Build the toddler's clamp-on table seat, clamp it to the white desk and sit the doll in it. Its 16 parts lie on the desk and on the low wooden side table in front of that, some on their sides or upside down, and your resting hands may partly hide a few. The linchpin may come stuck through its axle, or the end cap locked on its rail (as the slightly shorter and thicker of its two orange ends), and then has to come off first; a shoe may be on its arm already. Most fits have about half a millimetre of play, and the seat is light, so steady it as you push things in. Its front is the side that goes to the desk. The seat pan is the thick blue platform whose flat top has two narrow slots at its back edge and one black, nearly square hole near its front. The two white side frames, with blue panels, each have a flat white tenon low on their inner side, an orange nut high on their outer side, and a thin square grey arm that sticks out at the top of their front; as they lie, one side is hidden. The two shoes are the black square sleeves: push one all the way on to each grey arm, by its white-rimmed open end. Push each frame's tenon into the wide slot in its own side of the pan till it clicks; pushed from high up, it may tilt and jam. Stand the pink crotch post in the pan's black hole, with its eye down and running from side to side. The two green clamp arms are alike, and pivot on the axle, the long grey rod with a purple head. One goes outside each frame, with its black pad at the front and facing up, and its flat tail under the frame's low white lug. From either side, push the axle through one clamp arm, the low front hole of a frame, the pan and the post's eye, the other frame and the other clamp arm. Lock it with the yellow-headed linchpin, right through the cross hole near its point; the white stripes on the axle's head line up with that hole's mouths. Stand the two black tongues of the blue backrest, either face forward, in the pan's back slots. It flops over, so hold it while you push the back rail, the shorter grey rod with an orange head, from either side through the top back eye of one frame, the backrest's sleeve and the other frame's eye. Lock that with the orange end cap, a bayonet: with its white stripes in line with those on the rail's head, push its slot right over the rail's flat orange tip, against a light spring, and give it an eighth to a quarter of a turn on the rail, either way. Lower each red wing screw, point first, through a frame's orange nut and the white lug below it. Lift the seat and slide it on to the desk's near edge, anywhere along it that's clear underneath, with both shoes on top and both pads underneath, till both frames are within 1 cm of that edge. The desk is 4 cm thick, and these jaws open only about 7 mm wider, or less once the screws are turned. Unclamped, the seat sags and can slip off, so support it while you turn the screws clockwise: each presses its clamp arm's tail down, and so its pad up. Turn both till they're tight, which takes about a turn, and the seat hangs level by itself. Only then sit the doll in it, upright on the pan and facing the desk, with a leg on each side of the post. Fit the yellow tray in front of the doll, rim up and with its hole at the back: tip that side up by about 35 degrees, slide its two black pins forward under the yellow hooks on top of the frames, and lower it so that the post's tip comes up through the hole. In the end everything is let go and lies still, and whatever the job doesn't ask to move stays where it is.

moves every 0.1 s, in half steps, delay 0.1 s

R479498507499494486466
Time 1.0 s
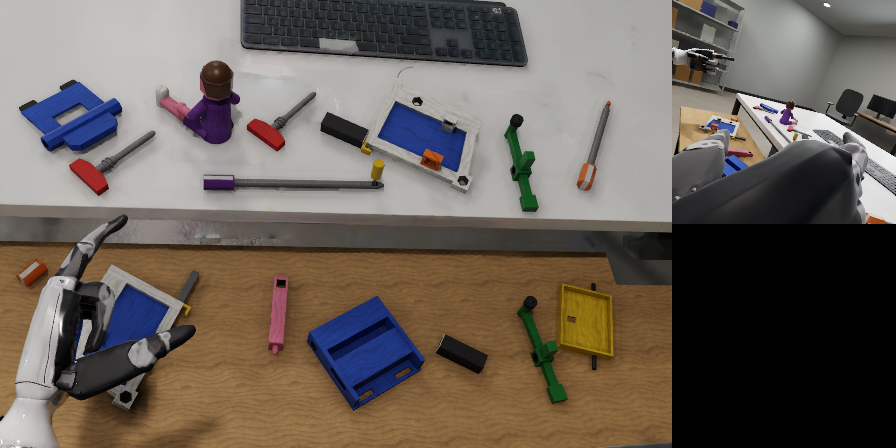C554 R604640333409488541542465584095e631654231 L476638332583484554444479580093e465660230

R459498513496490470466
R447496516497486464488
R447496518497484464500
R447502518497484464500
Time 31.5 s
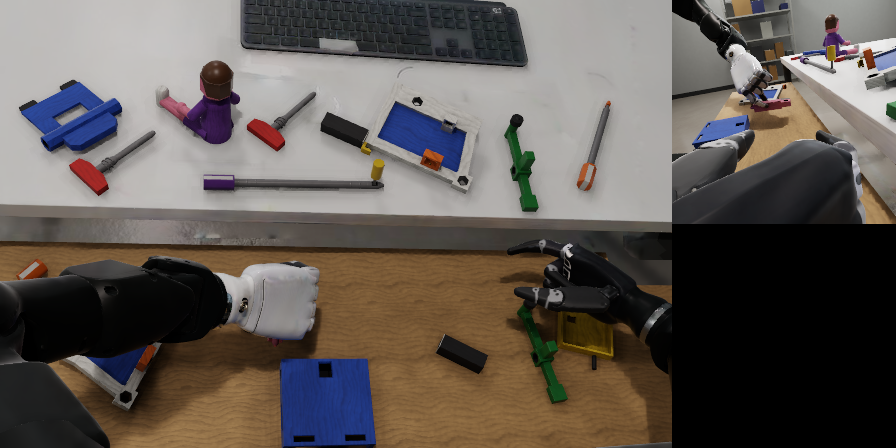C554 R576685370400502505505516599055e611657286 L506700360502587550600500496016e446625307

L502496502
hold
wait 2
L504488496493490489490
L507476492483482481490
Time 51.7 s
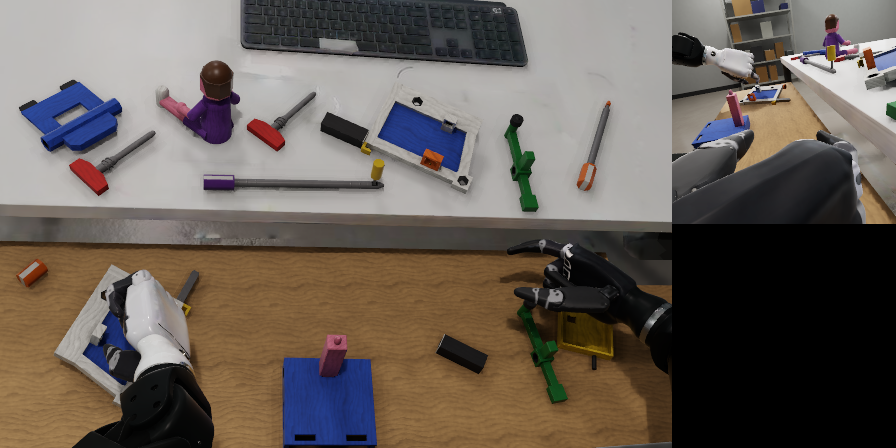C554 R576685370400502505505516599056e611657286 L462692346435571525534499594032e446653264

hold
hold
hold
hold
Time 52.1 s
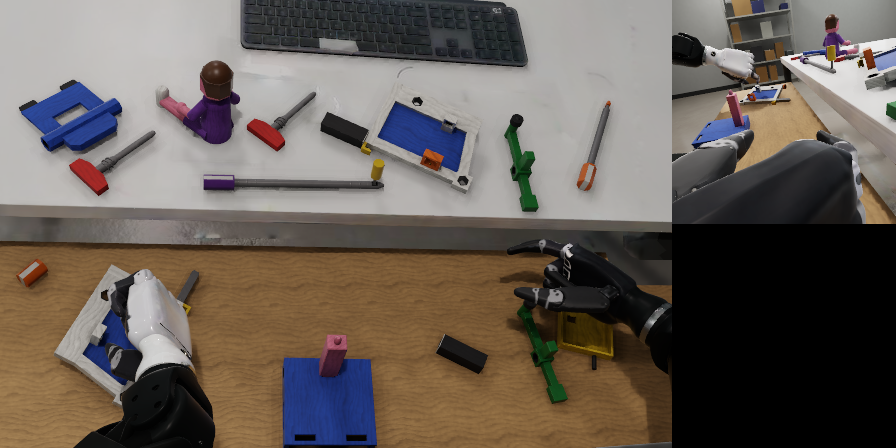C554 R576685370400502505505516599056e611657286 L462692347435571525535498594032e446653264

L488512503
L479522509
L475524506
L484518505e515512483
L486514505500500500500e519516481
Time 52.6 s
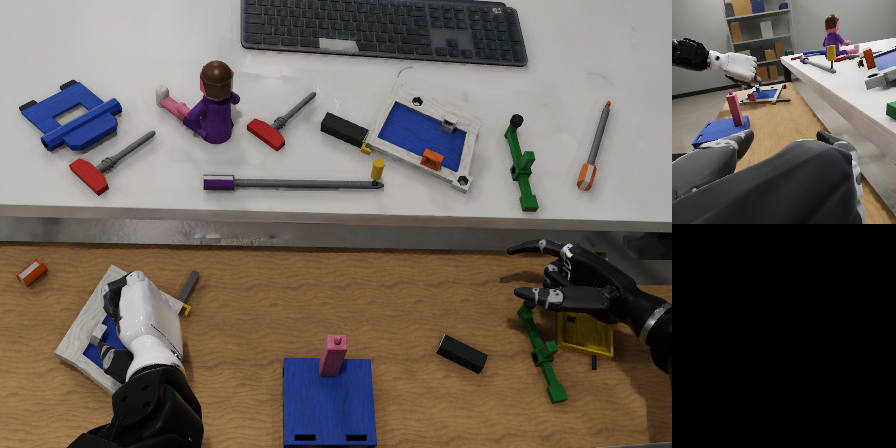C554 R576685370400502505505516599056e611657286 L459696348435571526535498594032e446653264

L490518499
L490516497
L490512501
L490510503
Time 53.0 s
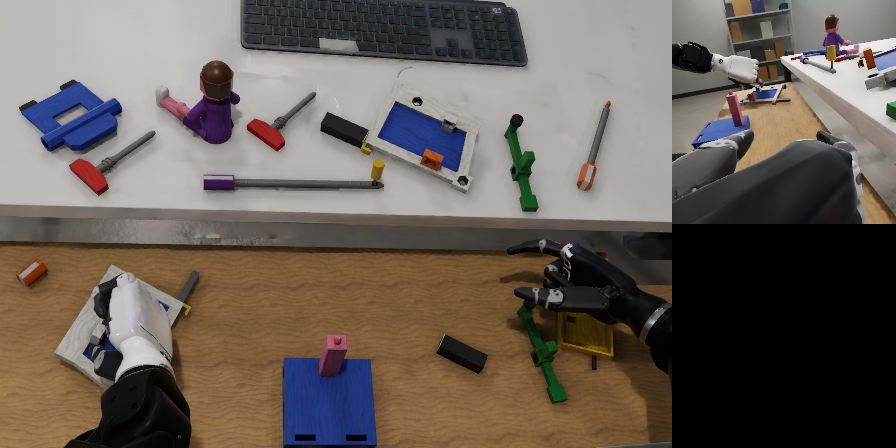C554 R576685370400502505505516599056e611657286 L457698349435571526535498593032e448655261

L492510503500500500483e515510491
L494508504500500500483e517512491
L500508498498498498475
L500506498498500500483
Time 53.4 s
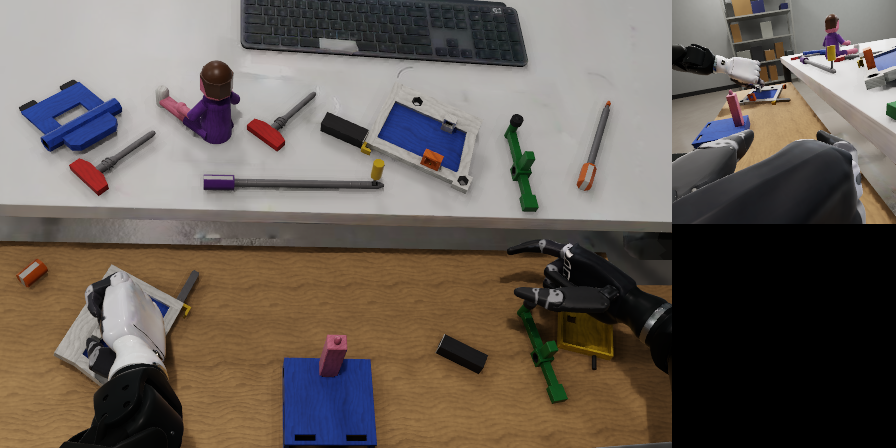C554 R576685370400502505505516599056e611657286 L455699350435571526535498594018e450656261

L500502498500500500490
L500502498498500500490
L500502498498500500490
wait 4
L500480502
L498460504
L498450504
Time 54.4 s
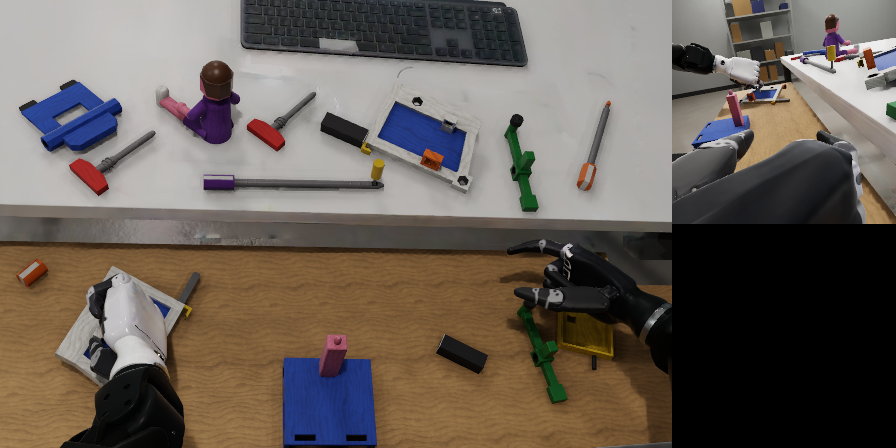C554 R576685370400502505505516599056e611657286 L456699349435571525536500593015e450656261

L496446506
L496466506
L496484506
L498496502
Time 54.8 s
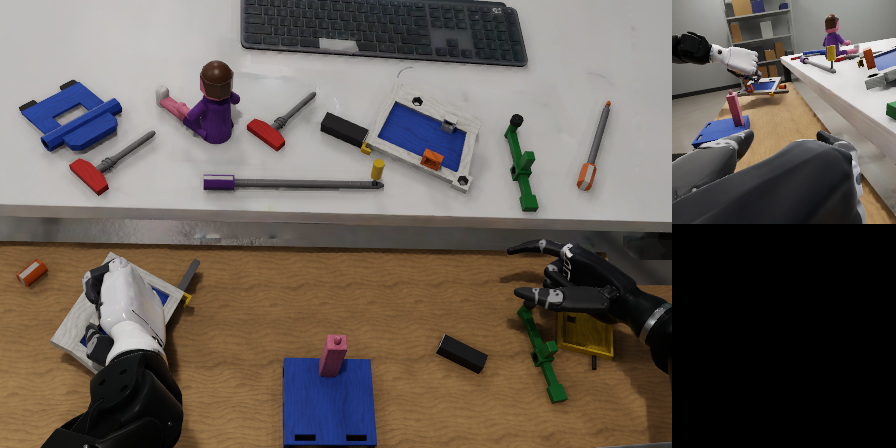C554 R576685370400502505505516599056e611657286 L455692349435571526536499593015e447654261

L500496502
L498496502
L500496502
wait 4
L511494493499498486490
L521490485496496470490
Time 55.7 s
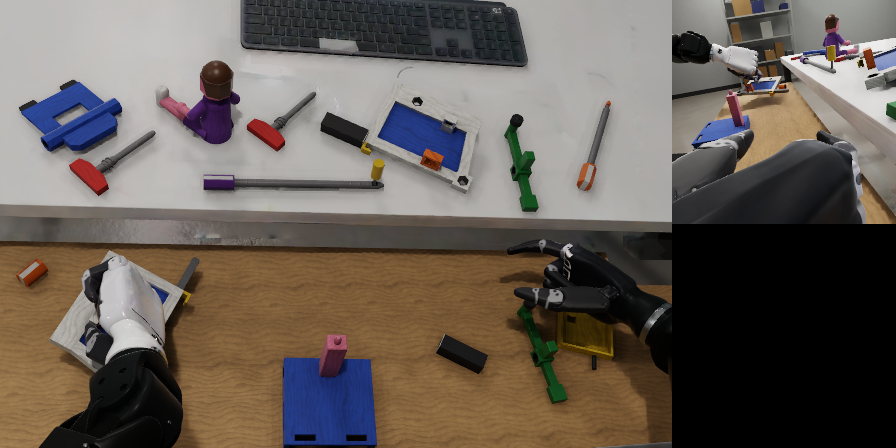C554 R576685370400502505505516599056e611657286 L456691349436573525535498594015e447654261

L523486484494494466490
L521488483494494468490
L523488486494494466490
L521490485494494466490
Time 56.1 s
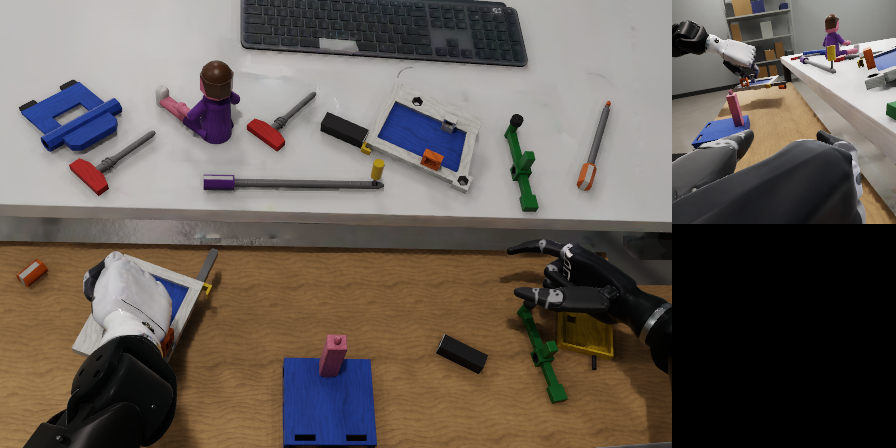C554 R576685370400502505505516599056e611657286 L461688347456587520530493595015e446654260

L521492485496494466490
L525494486494494466490
L525496486494494466490
L523498488496494466490
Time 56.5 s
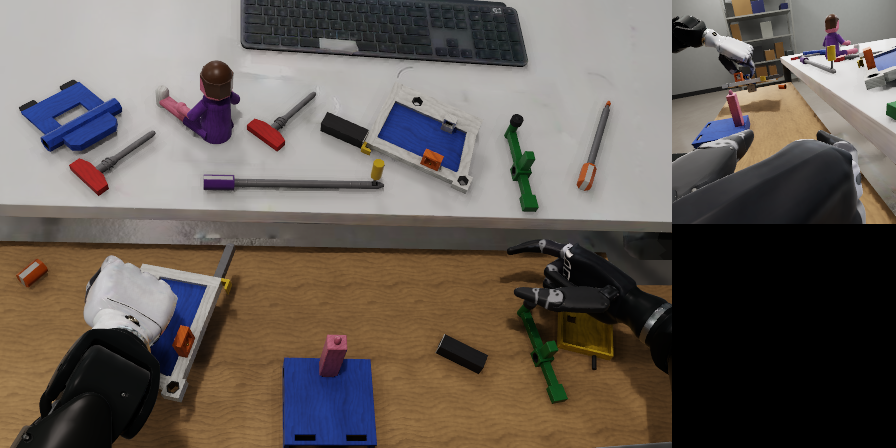C554 R576685370400502505505516599056e611657286 L467687344479597515525490596015e446654258

L523500486496494466490
L525502486495492464490
L525504486495492464490
L525506488497494464490
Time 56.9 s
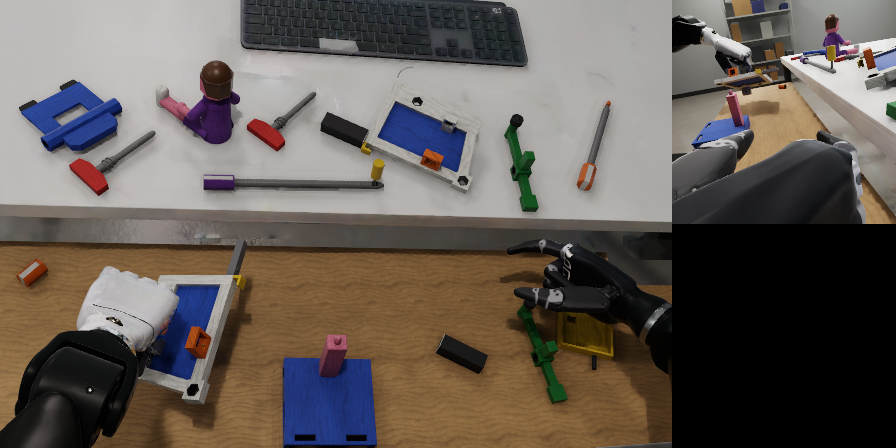C554 R576685370400502505505516599056e611657286 L472686342504599510519489598015e447654255

L523510486494494466490
L523512486494494466490
L527514486495494464490
L525516484495494464490
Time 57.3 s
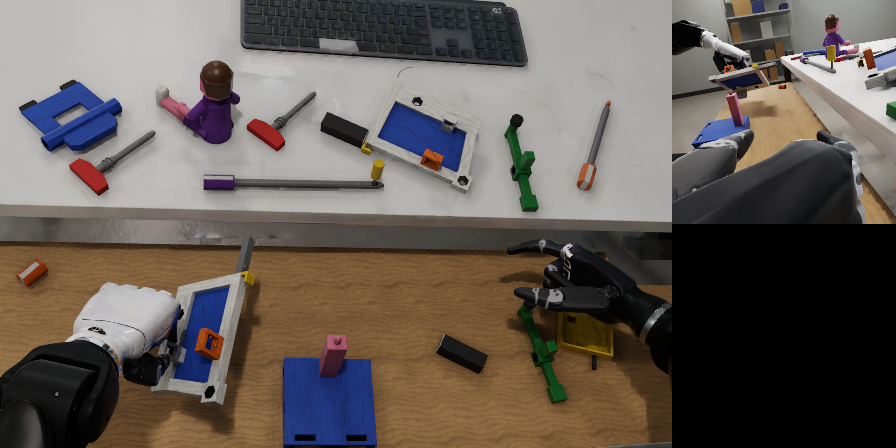C554 R576685370400502505505516599056e611657286 L477687339529595507512489599015e448656252

L525518484495494464490
L525520486495492464490
L527522486492492465490
L527522484493494463490
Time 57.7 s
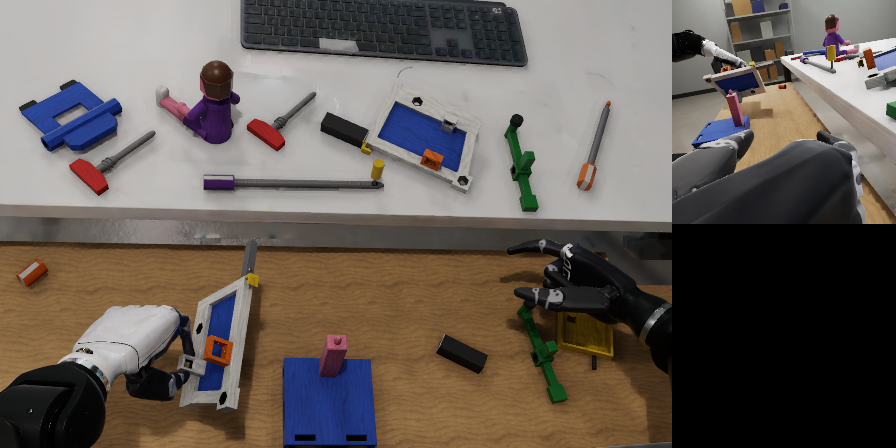C554 R576685370400502505505516599056e611657286 L482690336552585505505491599015e452657249

L527524486495494464490
L525526486495492464490
L525526484494494468490
L523524488496494474490e504502494
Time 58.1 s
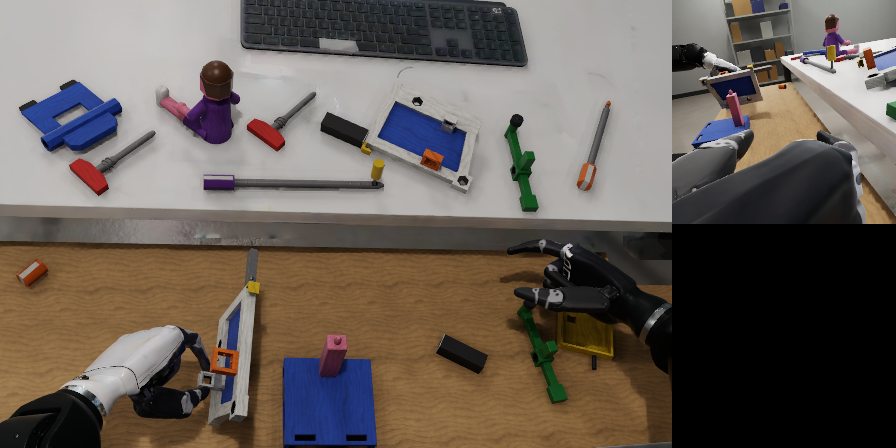C554 R576685370400502505505516599056e611657286 L487694334572569504500494600015e455659247

L519520491496496478490e496498498
L511516491497500486490
L506512494499498490490
L510508497499496488490
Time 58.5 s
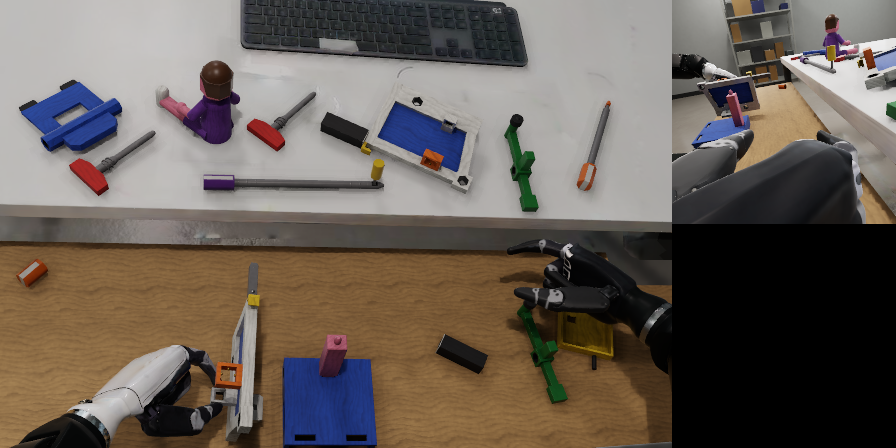C554 R576685370400502505505516599056e611657286 L490698332581559503498498600015e456660246

L512510497499496484490
L514510497499496484490e494498504
L512512497497496486490e490496505
L506510496499500492490
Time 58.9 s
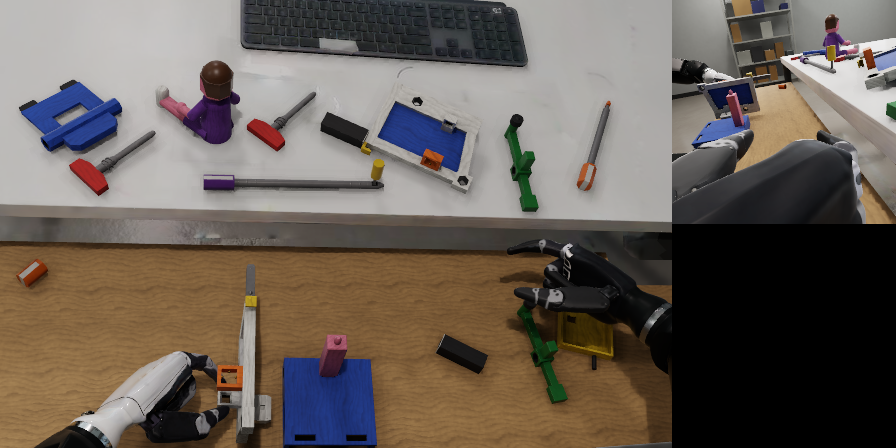C554 R576685370400502505505516599056e611657286 L493700331586550505495499600015e457660246

hold
hold
L502496502
hold
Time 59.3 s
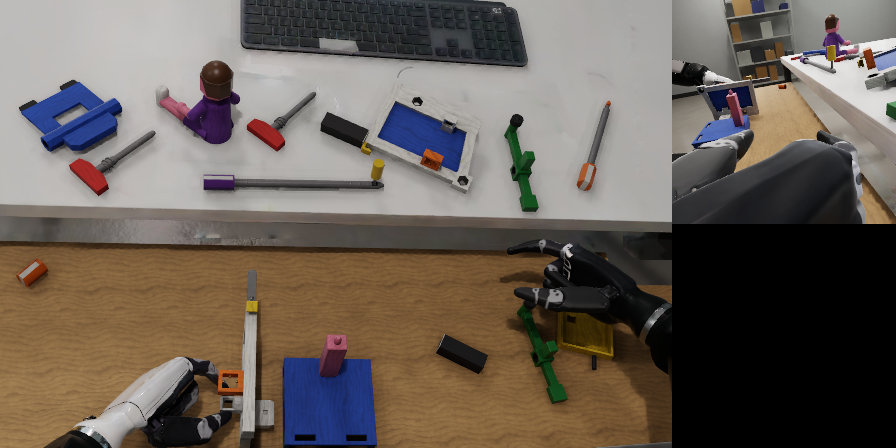C554 R576685370400502505505516599056e611657286 L493701331587548504495500600015e456660247

hold
hold
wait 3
L504504500
L508508501
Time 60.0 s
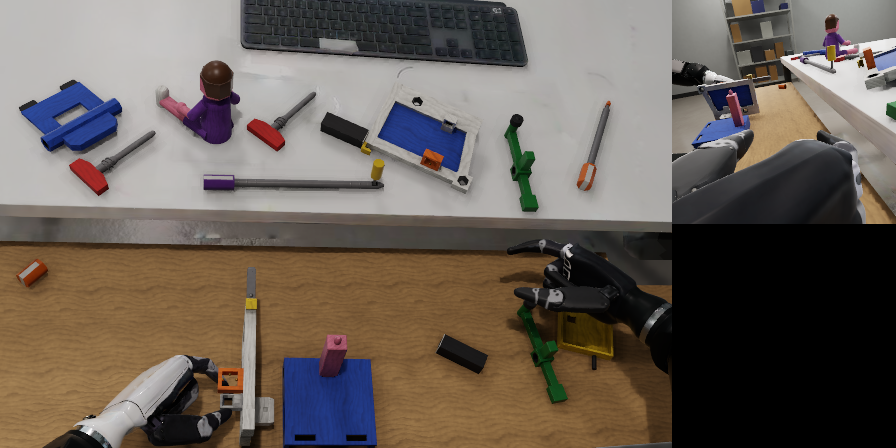C554 R576685370400502505505516599056e611657286 L493700331588548505495499600015e456660247

L510514499
L512514499
L512512499502500502490e492496505
L508508501e488494505
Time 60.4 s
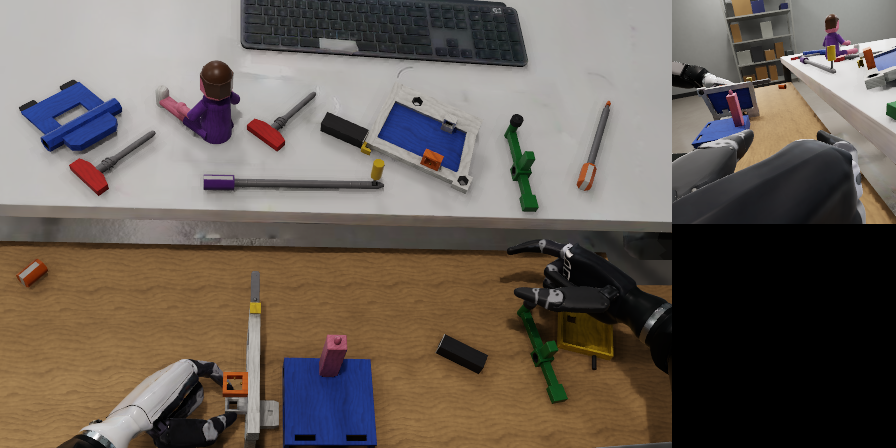C554 R576685370400502505505516599056e611657286 L495702331588547506494499600015e457660247

L500506498
L496502502
L496500502
hold
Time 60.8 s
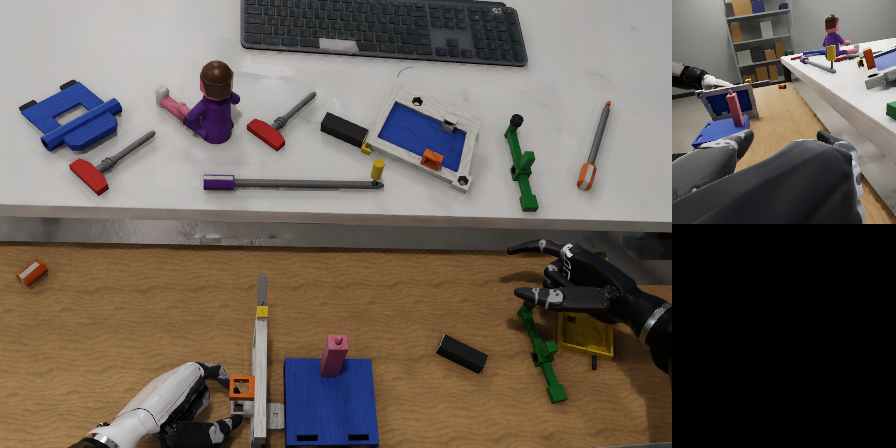C554 R576685370400502505505516599056e611657286 L496703330587548505495498600015e456659248

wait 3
L500500498498498500490
L502500496498496500490
L508500497
L510502499
L514502499e494498502
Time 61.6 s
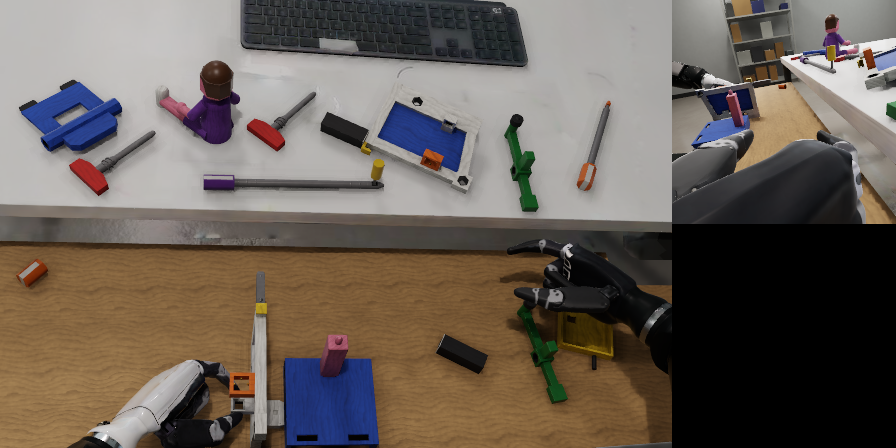C554 R576685370400502505505516599057e611657286 L496702331587548507493499600015e456659247

L514502499e492496501
L516502495
L514500501
L512500501
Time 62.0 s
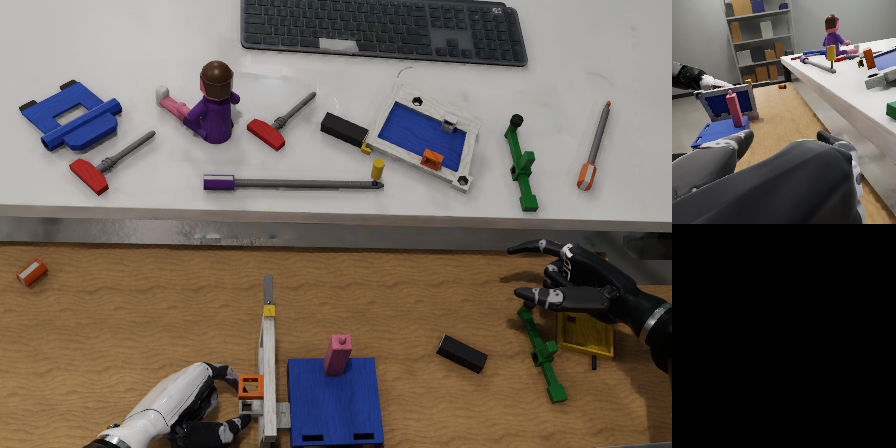C554 R576685370400502505505516599057e611657286 L498703330587548507493499600015e455659247

L508500501
L506500500
hold
hold
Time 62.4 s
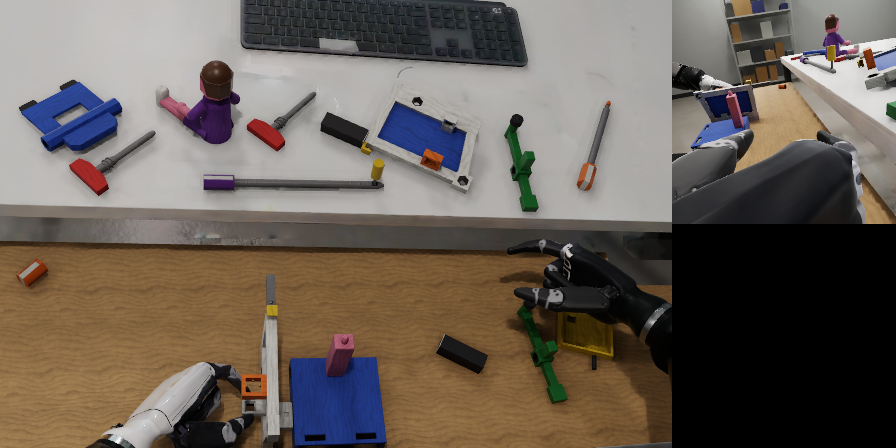C554 R576685370400502505505516599057e611657286 L499703331587548507493500600015e456659247

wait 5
L494502500
L488504499502498500490
L484504499
L484506497500498500490
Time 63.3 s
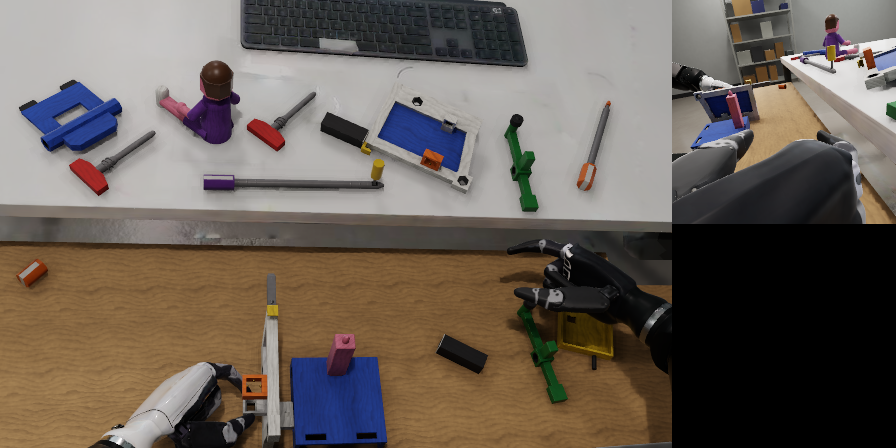C554 R576685370400502505505516599057e611657286 L499703331587548508492498600015e456660247

L488506497
L492504499e488494501
L494502498e488494501
L492502497
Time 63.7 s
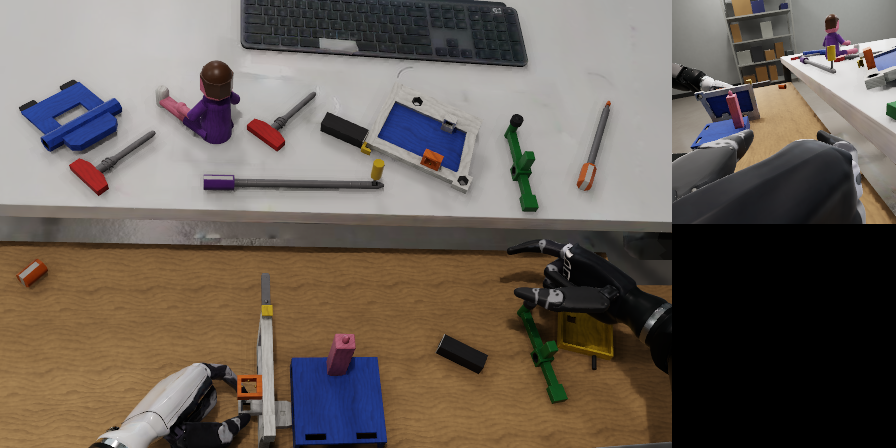C554 R576685370400502505505516599057e611657286 L498703331587548509491498600015e455659247

L494504498
L494504498
L496504498
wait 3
L502500498
L504498498498500502490
L510498499
L514498499
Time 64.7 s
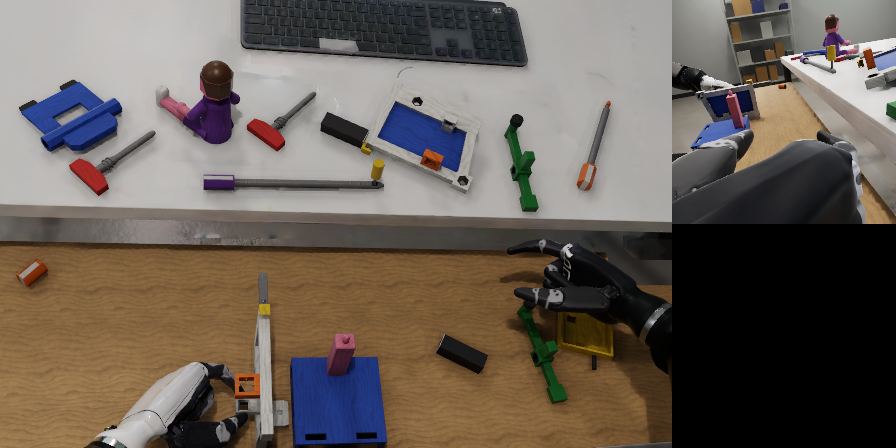C554 R576685370400502505505516599057e611657286 L497703331587549509491499600015e454659247

L518498499
L520500499
L518500497e494498504
L518500497e494496504
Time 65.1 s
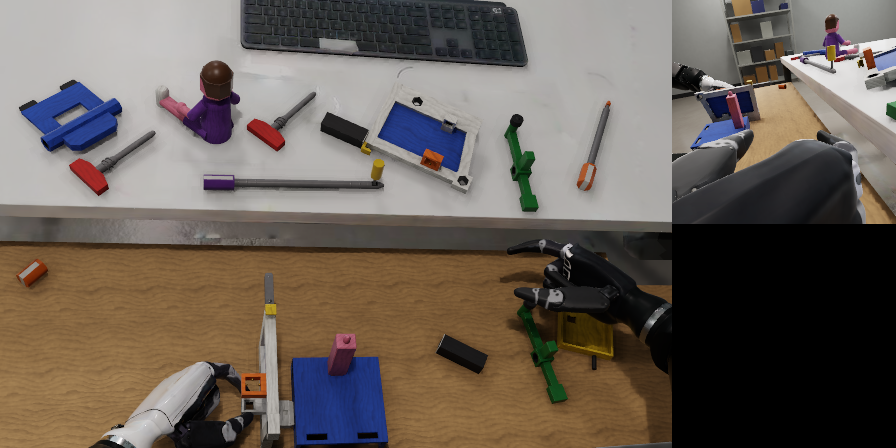C554 R576685370400502505505516599057e611657286 L499703331587549509491499600015e455659247

L518502495
L514502497
L510502499
L508502499
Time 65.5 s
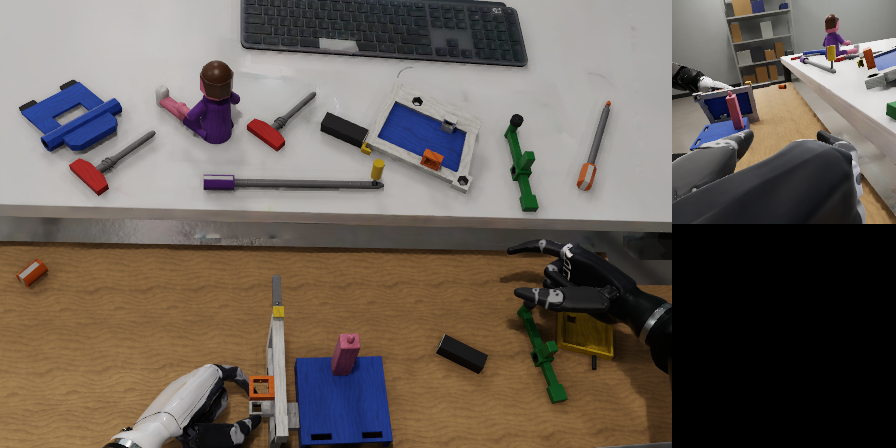C554 R576685370400502505505516599057e611657286 L501703331587549508491499600015e454659248

L506500498
L506500498
L506502498
L504502498
L504500500
hold
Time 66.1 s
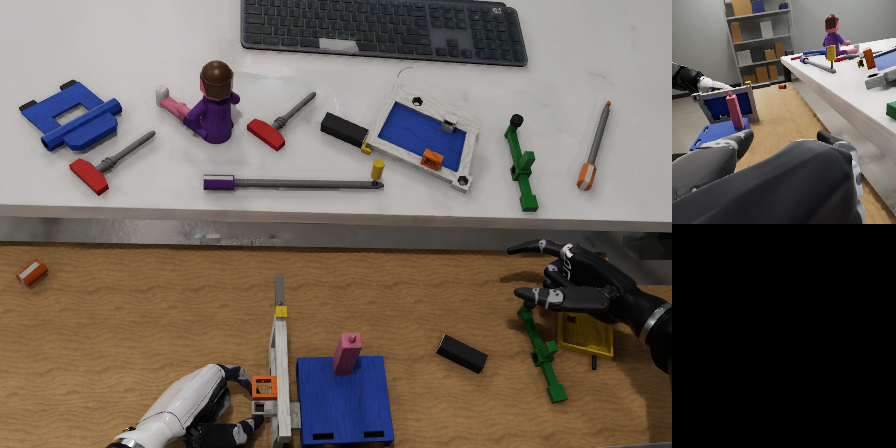C554 R576685370400502505505516599057e611657286 L502703331587549508491499600015e455659248

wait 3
L494500500500498498490
L488500499
L484498501500496498490
L480498501
L482498501502496500490
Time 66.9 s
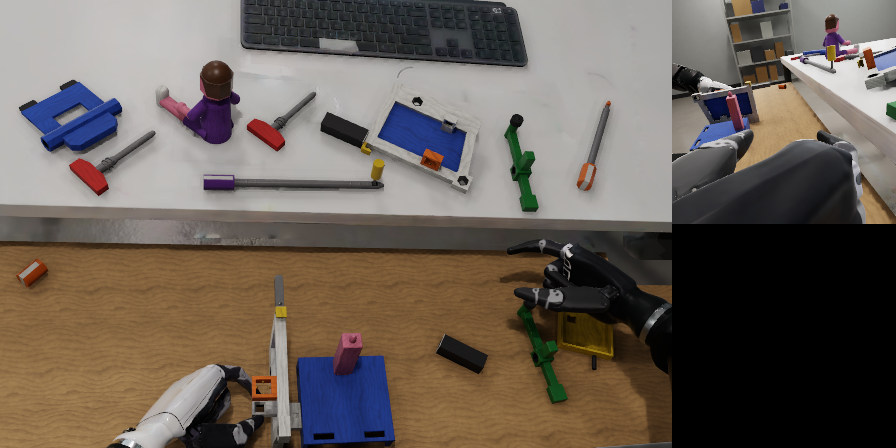C554 R576685370400502505505516599057e611657286 L502704330587548509491499600015e455659248

L486498501
L490498501e488494501
L490498501e488494501
L490498501
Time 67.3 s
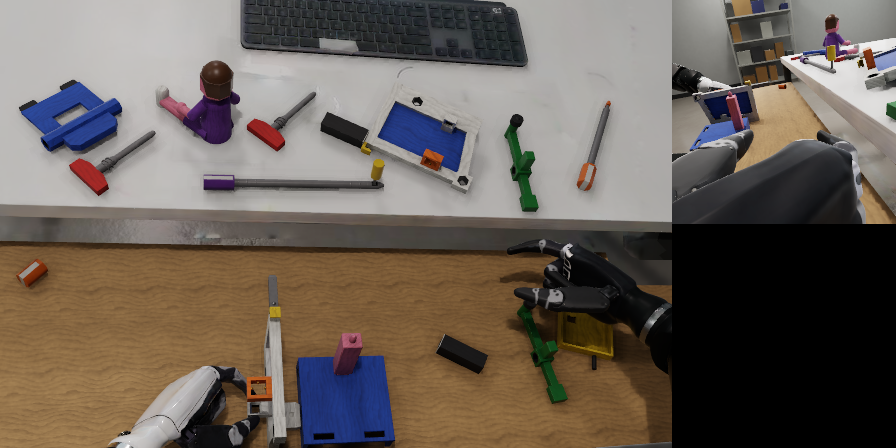C554 R576685370400502505505516599057e611657286 L500703330587548510489498599015e454658247

L494500502
hold
hold
hold
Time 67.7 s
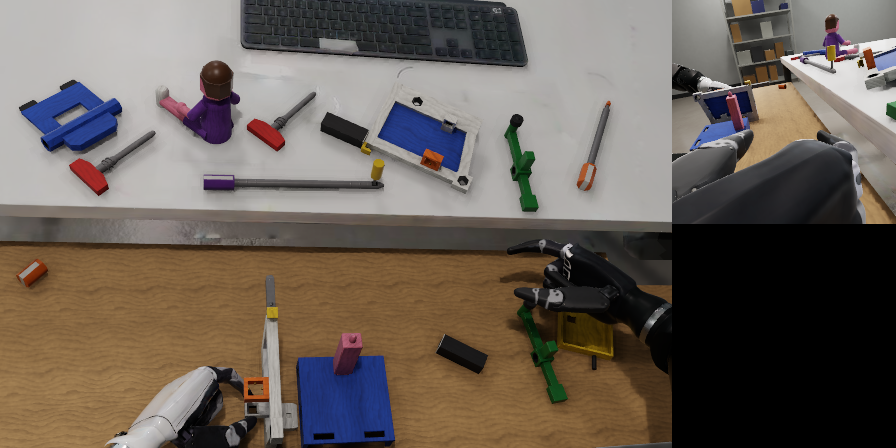C554 R576685370400502505505516599057e611657286 L500703330587548510489498599015e453658247

hold
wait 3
L504494500
L508488499498500500490
L514490499
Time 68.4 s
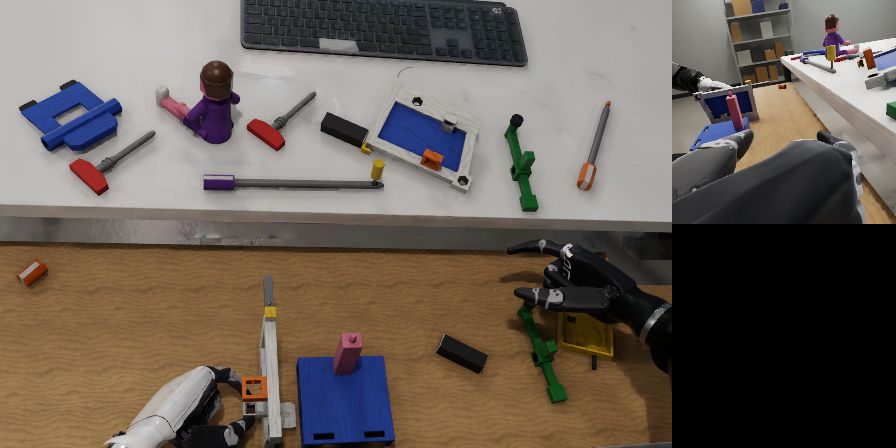C554 R576685370400502505505516599057e611657286 L499703330587549511489498599015e453658247

L522490500
L516494499
L518494501
L520494501
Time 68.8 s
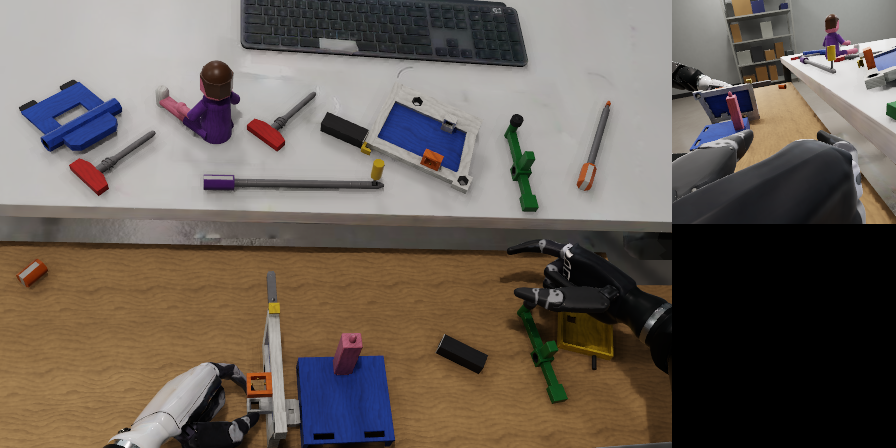C554 R576685370400502505505516599057e611657286 L500702331587549511488499599015e453658247

L522494502
L526494500
L522496500
L516494499e496498506
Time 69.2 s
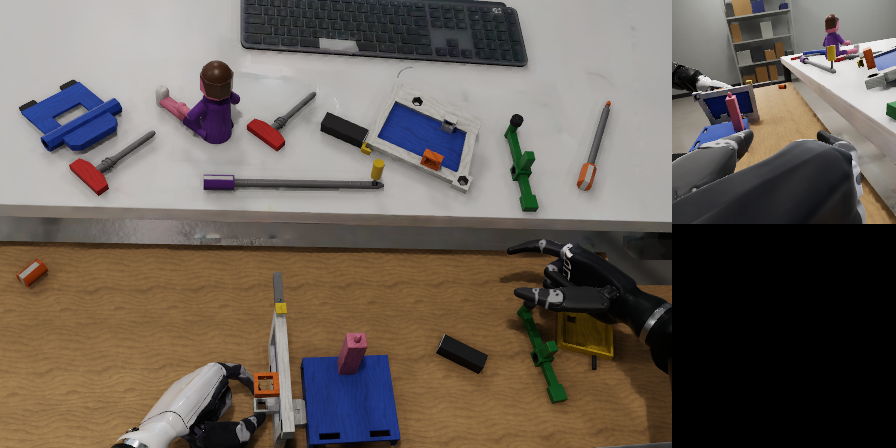C554 R576685370400502505505516599057e611657286 L502703331587549511488499599015e454659247

L510494501e494496506
L508494501
L504492504
L504494502
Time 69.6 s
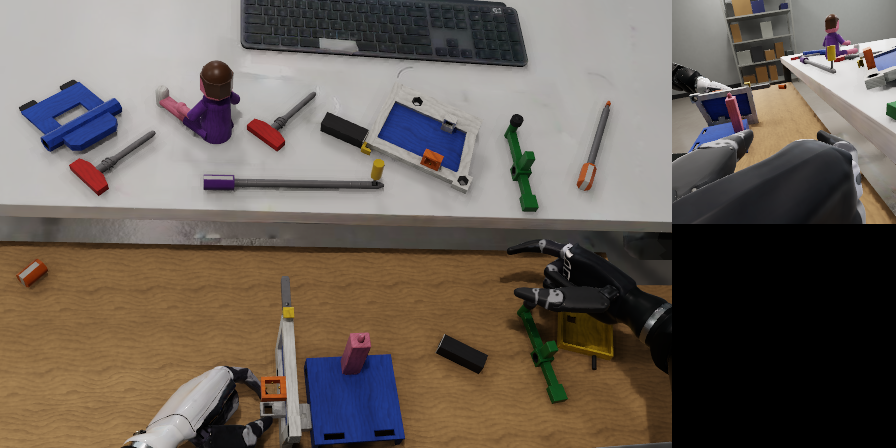C554 R576685370400502505505516599057e611657286 L504703330587549510489500599015e454658247

L504494502
L504496502
L504496500
hold
hold
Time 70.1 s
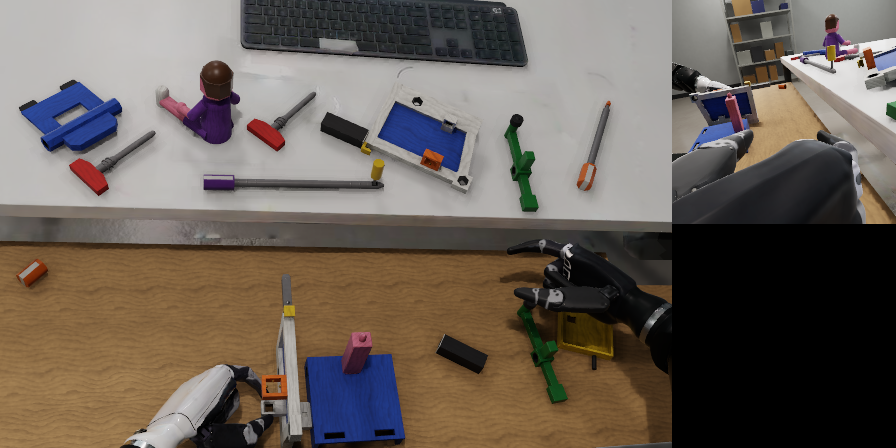C554 R576685370400502505505516599057e611657286 L504703330587549510489500599015e454658247

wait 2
L494502500502498500490
L488504499
L486506497502496500490
L484506497
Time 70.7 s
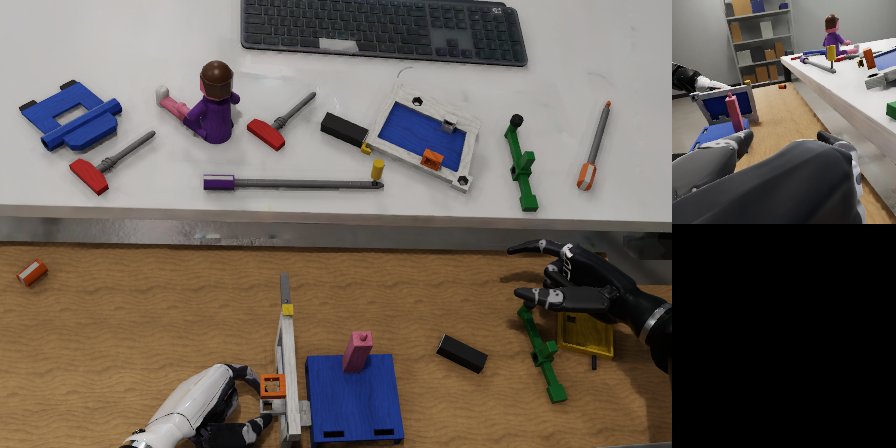C554 R576685370400502505505516599057e611657286 L504703331587548511488499599015e454658247

L488504497
L492506497
L496504498
L498502498
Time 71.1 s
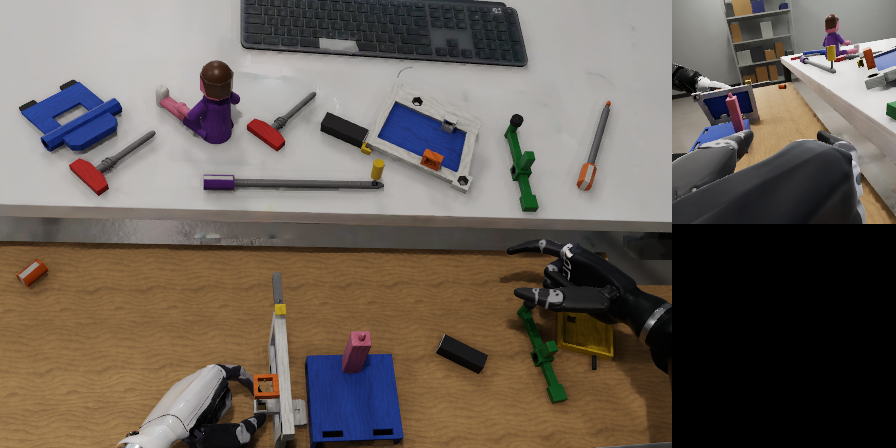C554 R576685370400502505505516599057e611657286 L502703331587548512487498599015e453658247

L498502498
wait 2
L504504500500502500490
L512504503498506500490
L516504503
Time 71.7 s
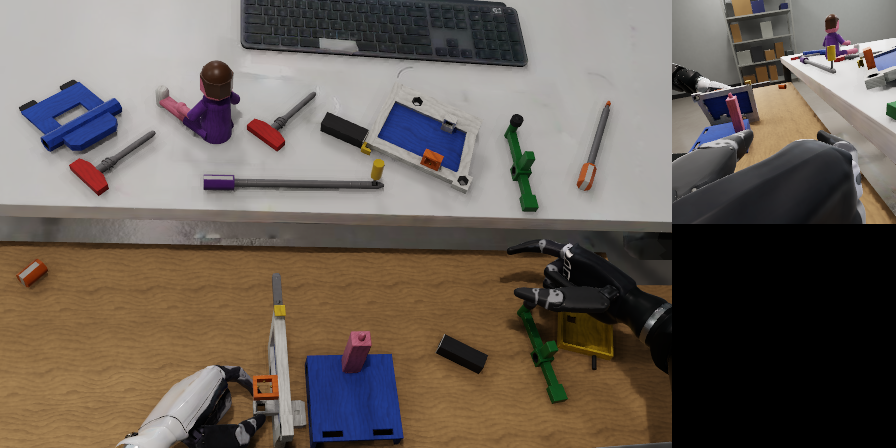C554 R576685370400502505505516599057e611657286 L502703331587548512487498599015e454658247

L516502503
L516502501
L516502501
L518502501
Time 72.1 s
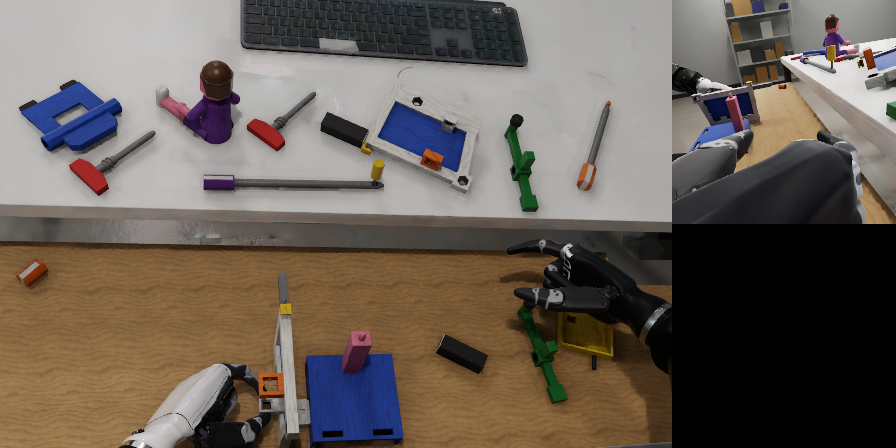C554 R576685370400502505505516599057e611657286 L504703331587548511488498599015e454659248

L520500501
L516502501
L510502499
L506502500
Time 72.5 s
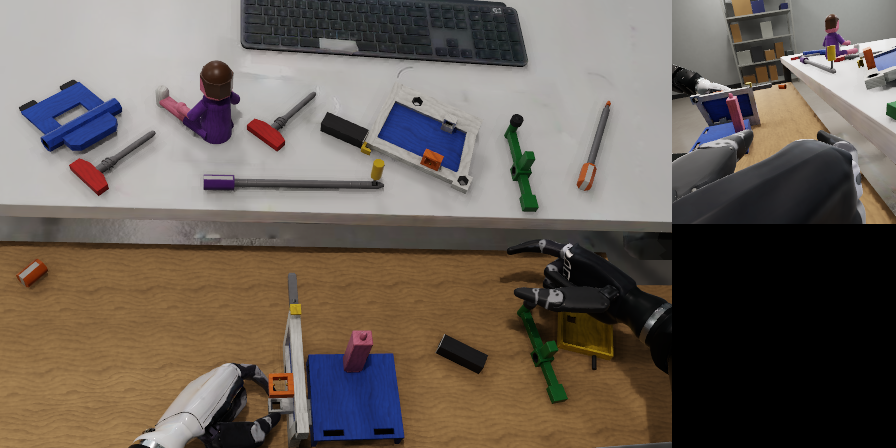C554 R576685370400502505505516599057e611657286 L506703331587547511489499599015e455659248

L504502498
L504502498e494496506
L504502498e494496506
hold
hold
